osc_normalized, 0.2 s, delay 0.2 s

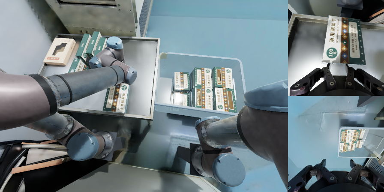R 371 -684 333, 50 -3 -87, 3 100 -1, 88. L 419 251 39, -21 6 -98, -7 100 7, 56. Camera 73 8 766, 34 10 -94, 13 -99 -6

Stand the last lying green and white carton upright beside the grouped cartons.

[0.000, 0.000, 0.000, 0.000, 0.000, 0.000, -1.00, -0.007, 0.009, 0.040, 0.178, 0.034, 0.065, -0.27]
